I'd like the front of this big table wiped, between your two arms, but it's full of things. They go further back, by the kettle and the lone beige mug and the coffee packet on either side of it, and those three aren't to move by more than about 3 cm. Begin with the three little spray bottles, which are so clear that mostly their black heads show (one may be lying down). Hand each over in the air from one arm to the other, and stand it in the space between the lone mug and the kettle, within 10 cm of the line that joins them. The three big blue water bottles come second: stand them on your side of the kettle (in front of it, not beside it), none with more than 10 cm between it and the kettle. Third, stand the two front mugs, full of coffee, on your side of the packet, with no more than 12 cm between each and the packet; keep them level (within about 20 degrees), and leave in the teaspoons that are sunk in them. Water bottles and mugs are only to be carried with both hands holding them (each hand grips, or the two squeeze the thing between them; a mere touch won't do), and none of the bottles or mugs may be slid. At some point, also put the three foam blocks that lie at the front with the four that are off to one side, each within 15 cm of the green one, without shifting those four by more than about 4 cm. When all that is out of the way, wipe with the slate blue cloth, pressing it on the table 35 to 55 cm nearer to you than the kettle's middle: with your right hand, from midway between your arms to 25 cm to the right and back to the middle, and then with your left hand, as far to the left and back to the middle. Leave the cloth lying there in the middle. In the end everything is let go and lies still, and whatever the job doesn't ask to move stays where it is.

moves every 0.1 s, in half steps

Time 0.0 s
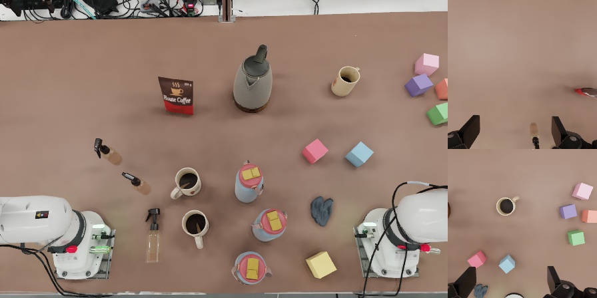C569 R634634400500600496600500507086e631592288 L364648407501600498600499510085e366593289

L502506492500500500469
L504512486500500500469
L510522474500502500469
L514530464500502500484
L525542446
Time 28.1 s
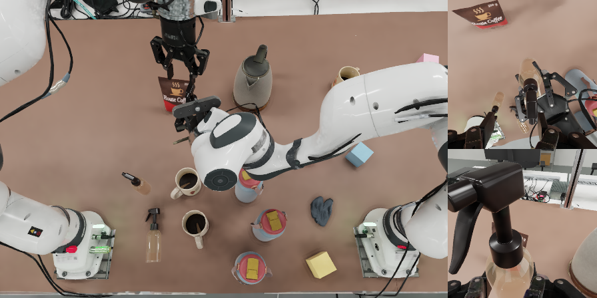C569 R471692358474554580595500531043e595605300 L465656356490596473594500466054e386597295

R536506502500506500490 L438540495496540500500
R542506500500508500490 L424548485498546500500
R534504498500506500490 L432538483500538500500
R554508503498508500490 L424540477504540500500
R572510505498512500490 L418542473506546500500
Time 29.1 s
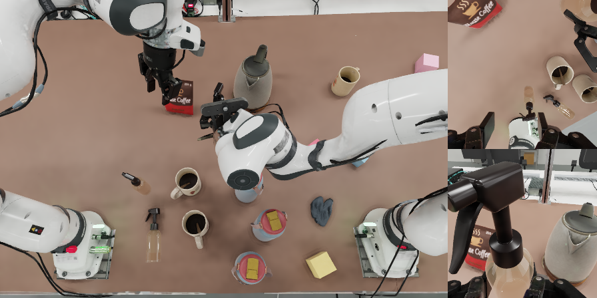C569 R491697361483554582598500520043e602599294 L447669351476594475570498429054e381594285

R592510511500518500490 L432542469504540498500
R586508511500516500490 L434540469506538500500
R588506513498516500490 L436540467506540500500
R590506517498516500490 L438542463506542500500
R582504517500516500490 L444538463506542500500
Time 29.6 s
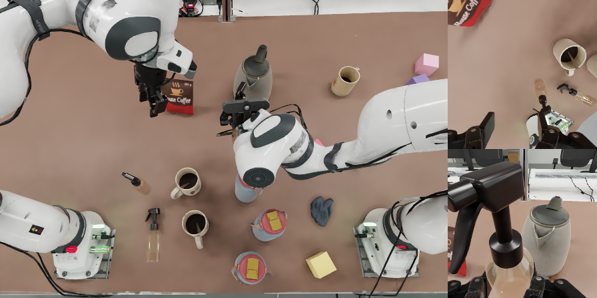C569 R508701365492554584600499510043e607596288 L439675346471593479553498415054e378592276

R584504519500518500490 L446540459506542500500
R584506517500518502490 L448540455506544500500
R576506517498516502490 L450538457506542500500
R578506521498518502490 L451540453506542500500
R582504523498518500490 L453540451506544498500
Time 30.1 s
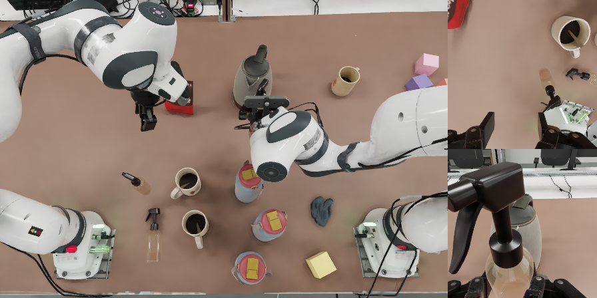C569 R524704370502554584600500498043e610594284 L433682339465593485533497406054e375592266

R574502523500518500490 L454538456506542498500
R574504525500518502490 L455538452506542498500
R574506529500518502490 L457540450506544500500
R568506527498518502490 L459538452506542500500
R568506533498518502490 L463538450508544498500
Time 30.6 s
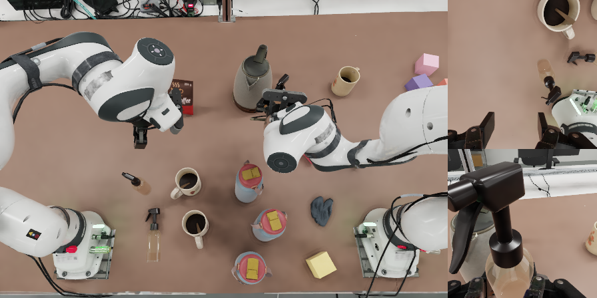C569 R540707376512554584599500486043e613593282 L429689330462592493511497401054e371592257

R568506537498520502490 L463540446508544498500
R562504537498518500490 L465536450508542498500
R562508541498520500490 L467538446508544498500
R562510545500520500490 L469538444506544498500
R556512543500518500490 L473538446506542498500
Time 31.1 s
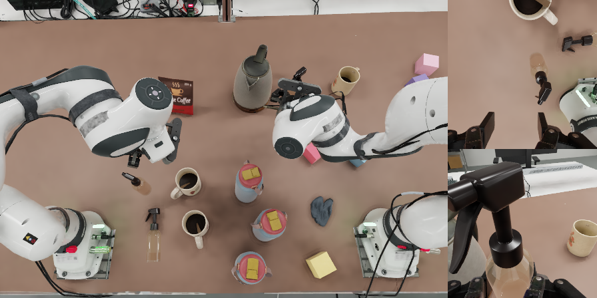C569 R554709384522554581596500473043e614593284 L426695320460591502488497401054e364594248

R555518551500520500490 L475536446506540498500
R553522557500520500490 L479536446506540496500
R545526558500518498490 L481532450504536496500
R541534564498516498490 L484528456504530494500
R537538574498516498490 L486524462502526494500
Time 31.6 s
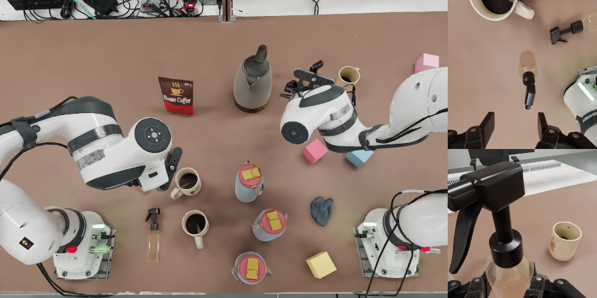C569 R569711392533554577592501461043e615594288 L425701311458590512470498405054e358596243

R527538578500514498490 L488522468502522492500
R525540586500514498490 L490520472500520492500
R525544592500514498490 L490520472500518492500
R521544588500512498490 L490518474500516492500
R521546594500512498490 L490514482500512492500
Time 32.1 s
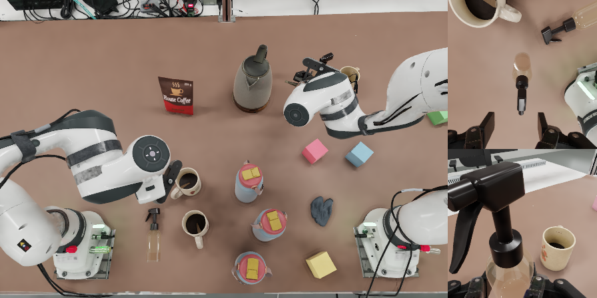C569 R579716403541555573587501451043e615596298 L424703307459590515462498408054e355597241

R521548596500514496490 L490510488500510492500
R519544592500512496490 L490508492500508492500
R517548596500512496490 L492508494500508492500
R519552600500512496490 L492508492500506492500
R517550596500510496490 L492508492500506492500
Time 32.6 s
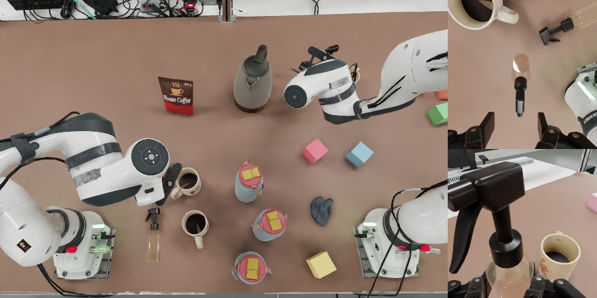C569 R587721416548555568581501442043e615601309 L424704306460590515460498408054e354598240

R519554600500510496490 L490506494502506492500
R521558600500510496490 L492500498502504494500
R513552586500508494490 L496496500
R505564574500506494490 L500494502
R497576562500504494490 L502496502
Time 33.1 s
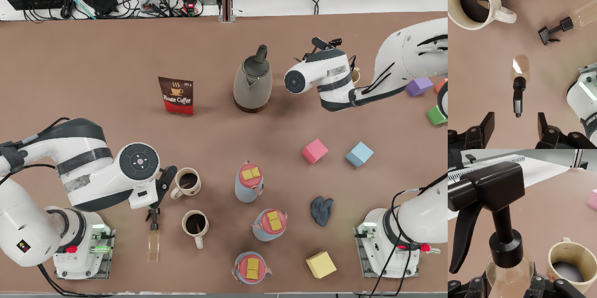C569 R593728427552556564577502436043e615608320 L423704305463591518458501409054e350600237

R491584548500500492490
R490588540500500492490 L504502500
R488572532502498492490 L504504498
R486562528502498494490 L504504498
R484554526504498494490 L504502498
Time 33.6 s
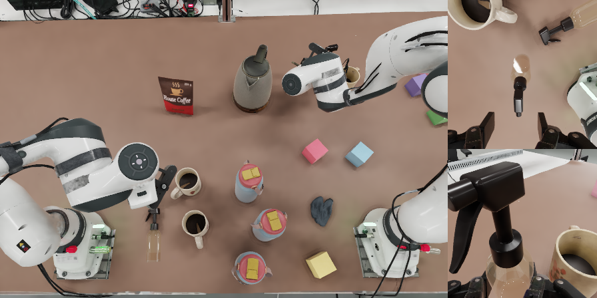C569 R594738430553557563576501435043e614614327 L423704305463591518458501409054e350600236

R484540524504496492490 L504502500
R484540524504496492490 L504502500
R484540522502496492490 L504502500
R486536522502496492490 L504502500
R486536522502496492490 L504502500
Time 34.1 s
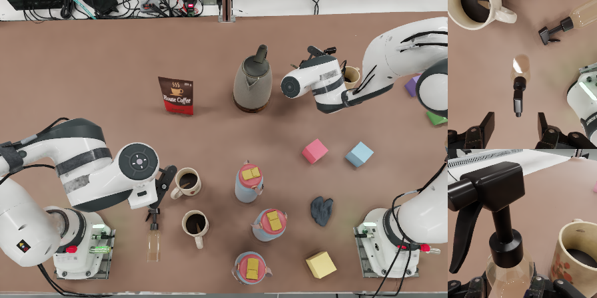C569 R594742430553557563576501435043e614616329 L423704305463591517458500409054e350600236

R486538522504496492490 L504502500
R486540522504498492490 L504500500
R486542522504498492490 L504498502
R486542522504496492490 L504498502
R486536522502496492490
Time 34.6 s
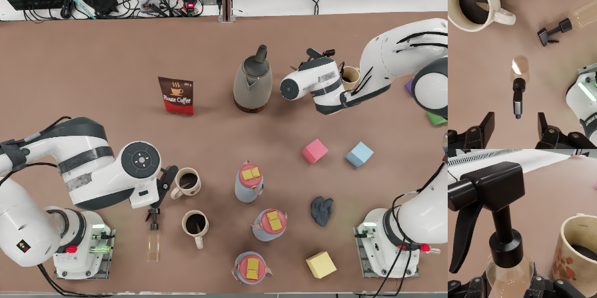C569 R594745430553557563575502434043e613618331 L423704305463591516458499409054e351600238

R486530522502496492490
R486524522502496492490
R486522520504496492490
R486522520502496492490
R486522518502496492490
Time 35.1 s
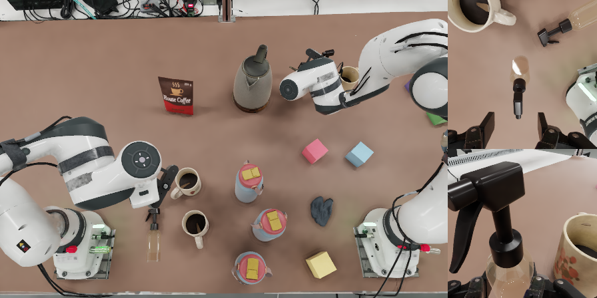C569 R593746431553556563576501435043e613619332 L424704305463591516458499409054e351599238

R488522516502498494490
R492520510
R496514506
R498512500
R500512496
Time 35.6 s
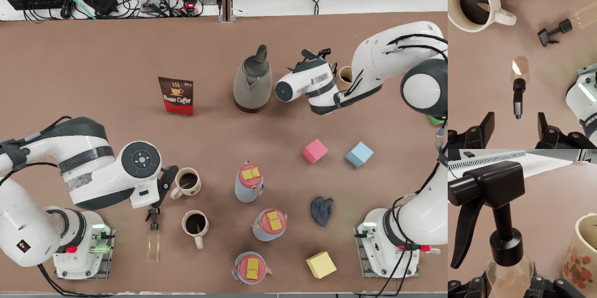C569 R592747434555553565576500435043e610622334 L424704305463591516458499409054e351599238

R502512494
R502512494
R502512494
R502512494
R502512494
R502512494
R500512494
R500512494
R502504498498500500530 L496504502
R502498502500500500530 L494510502
R502498502500500500530 L486524506
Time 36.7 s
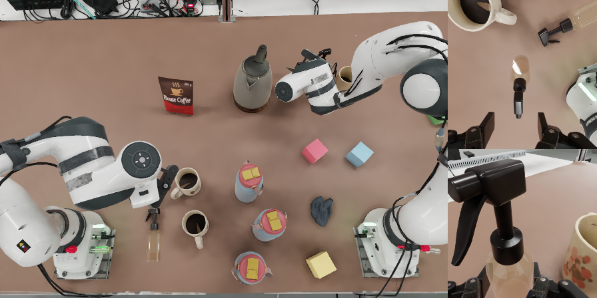C569 R592748433555553565576500435057e610623334 L423704305463591517458500409054e351599238

R500496504500500500522 L480540508502498500500
R500490506502500500510 L474558512
R498484506 L472564512
R500482506 L476556510500498500500
R500480506 L480548510
